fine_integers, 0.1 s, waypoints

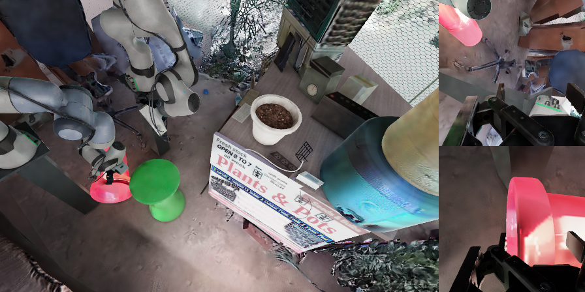R 59 -137 276, -21 -42 -89, -86 50 -4, 82. L 211 162 808, -79 -19 -58, -56 -14 81, 84. Camera 868 -156 1540, -30 47 -83, 75 66 10
5867,-13700,27639,13401,-23628,3772,8211,21118,16161,80822,18016,-14178,-7346,8410

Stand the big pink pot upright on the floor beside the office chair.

5698,-13847,25887,13642,-23941,3723,8269,21401,16900,82655,18032,-14590,-7388,8422
